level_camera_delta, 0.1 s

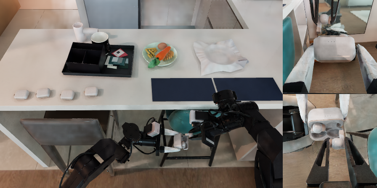R 197 683 341, -60 79 8, 14 0 99, 23. L 146 716 333, 99 -7 -11, -11 -1 -99, 60. Camera 749, 1 79 62, 100 -1 0

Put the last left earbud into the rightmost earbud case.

R496504499499497499477 L500498500500500500460
